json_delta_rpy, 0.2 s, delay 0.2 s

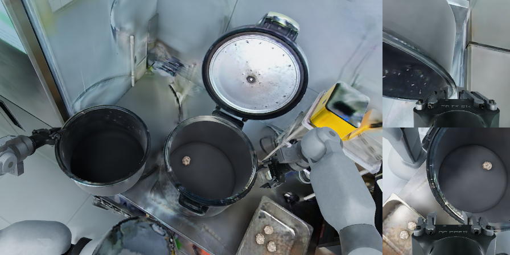R 393 -345 356, -6 19 -98, 93 36 1, 55. L 422 446 223, 78 -15 -61, 10 99 -12, 18. Camera -1 -4 1196, 53 -5 -85, 22 -96 19

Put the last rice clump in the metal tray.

{"right": {"position": {"x": 22.9, "y": 42.3, "z": -25.4}, "rotation": {"roll": 1.3, "pitch": 0.2, "yaw": -0.2}, "grip": 0.55}, "left": {"grip": 0.00}}
